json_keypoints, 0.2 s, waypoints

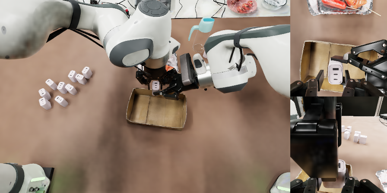R 370 -1 159, 0 90 -44, 100 0 1, 44. L 365 5 185, 0 -1 -100, 1 -100 1, 45. Camera 7 0 782, 46 7 -89, 4 -100 -5
{"right": {"points": [370.2, -108.8, 211.3, 338.1, -1.1, 158.4, 401.8, -0.8, 158.8]}, "left": {"points": [364.7, 6.7, 304.7, 365.6, -27.3, 185.1, 364.7, 38.0, 184.3]}}

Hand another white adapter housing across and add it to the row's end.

{"right": {"points": [367.0, -117.3, 212.3, 353.4, -9.7, 159.7, 377.6, -9.3, 159.7]}, "left": {"points": [372.0, 18.8, 336.9, 371.6, -14.7, 217.2, 371.1, 50.6, 216.7]}}
